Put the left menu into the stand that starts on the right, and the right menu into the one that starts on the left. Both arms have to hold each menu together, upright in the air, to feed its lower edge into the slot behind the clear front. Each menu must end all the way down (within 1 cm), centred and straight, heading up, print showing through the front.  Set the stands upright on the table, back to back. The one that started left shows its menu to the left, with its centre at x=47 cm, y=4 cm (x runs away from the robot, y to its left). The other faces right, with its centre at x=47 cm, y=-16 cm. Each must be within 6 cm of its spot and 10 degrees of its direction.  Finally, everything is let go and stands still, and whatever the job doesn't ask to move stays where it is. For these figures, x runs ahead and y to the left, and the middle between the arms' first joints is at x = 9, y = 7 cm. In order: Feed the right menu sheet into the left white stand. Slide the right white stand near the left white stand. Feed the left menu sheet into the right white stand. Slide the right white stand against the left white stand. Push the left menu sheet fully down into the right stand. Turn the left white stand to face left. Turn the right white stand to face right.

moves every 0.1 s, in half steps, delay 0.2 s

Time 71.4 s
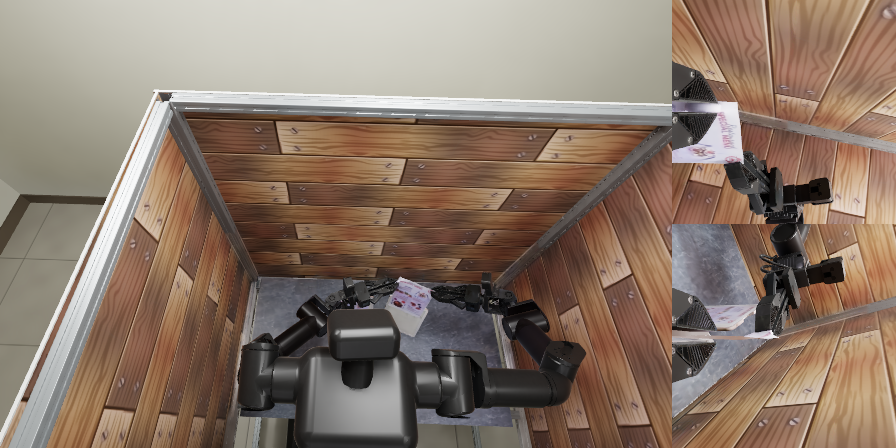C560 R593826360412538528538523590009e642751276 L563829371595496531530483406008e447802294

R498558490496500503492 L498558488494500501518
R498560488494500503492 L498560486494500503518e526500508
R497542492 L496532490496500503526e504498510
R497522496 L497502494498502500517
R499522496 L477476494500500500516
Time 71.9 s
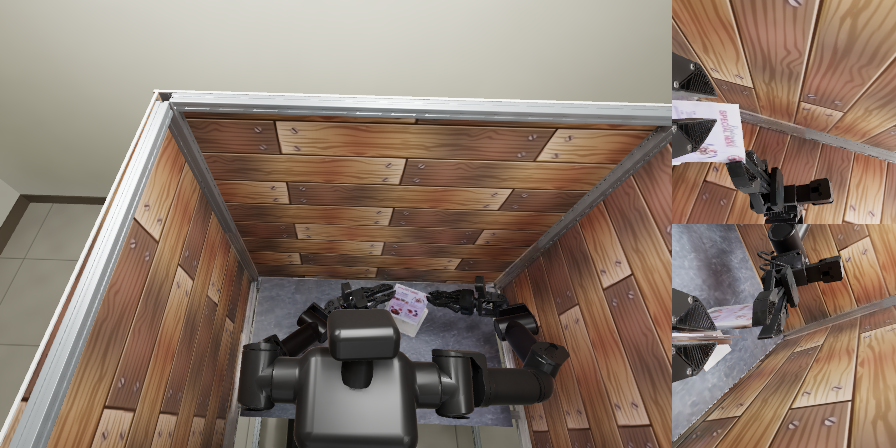C560 R592839359411538526537527589009e638762279 L562843369595499532531478407023e452803294

R497526492 L466468487500500500510
R497522492 L469478487500500500506
R496526490 L487494492
R494530491 L495502497
R494530489
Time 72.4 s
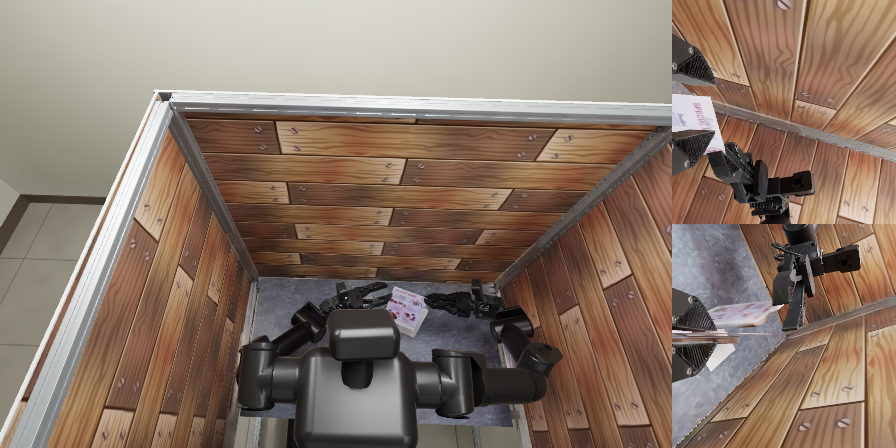C560 R591844359411538526538527589009e635766279 L557838367595499532531478407043e444802293

R499520492
R499518492 Le495496509
R499518492 Le493496509
R497518492
R499518492
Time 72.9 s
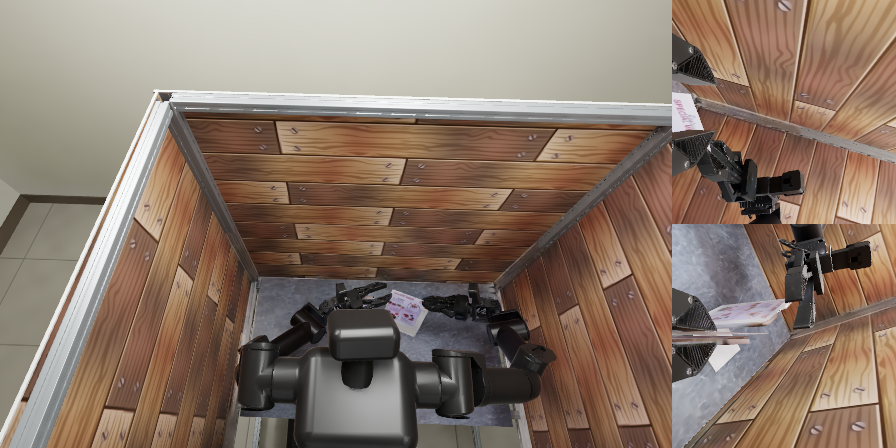C560 R590849358411538526538527589009e633770280 L557838367595499532531477408043e443802293

R499516492
R497516492
R499512494
R499508496498500500520
R501504496498500500520
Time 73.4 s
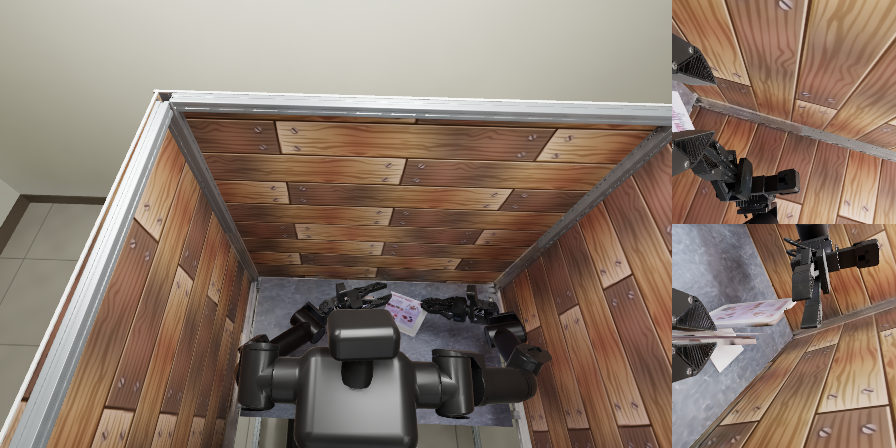C560 R589852357411538526538527589009e631772281 L557838367595499532531478408043e443802293

R501502496500500500516
R502502498500500500506
R502504498
R499504496
R500500498
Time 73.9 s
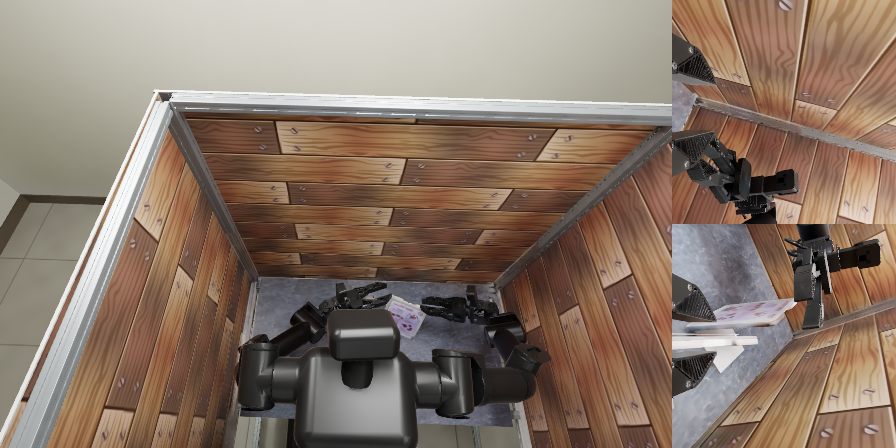C560 R589853357411538526538527589027e631773281 L557838367595499532531478408043e442802294

hold
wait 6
R496508503
R495516505501500504500
R493516505
R495508509
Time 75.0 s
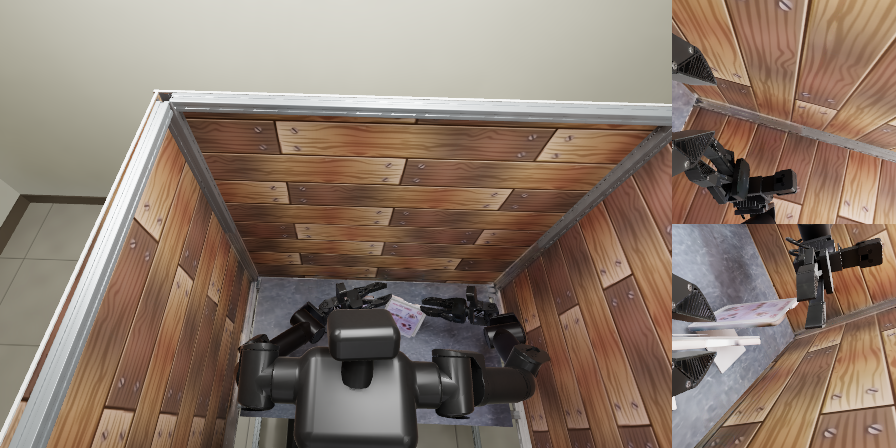C560 R589854356411538526537528588027e630774281 L557838367595499532531478408043e442802294

R497506507502500502495
R493508505502500502495
R491512506
R493510507
R497504505500500500477
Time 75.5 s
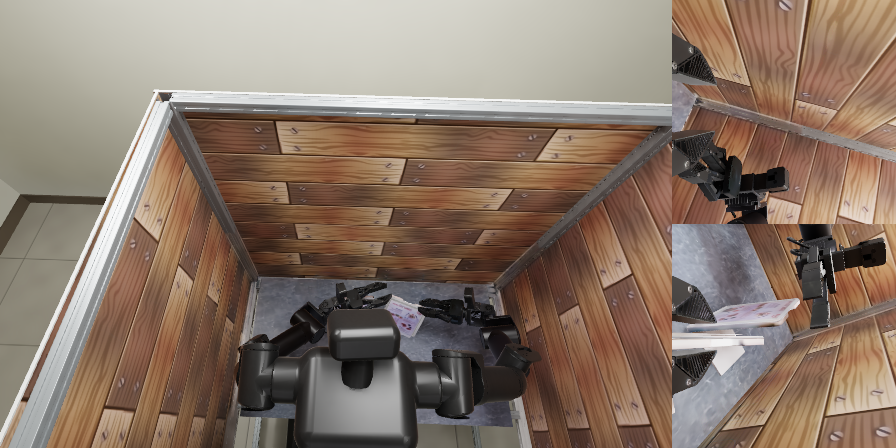C560 R588857356410536526537528589023e626778283 L557838367595499532531478408043e442802294

R499498504500498500477
R498498502500498500486
R499498504502500500487
R499498504502500500487
R498500502500500500487
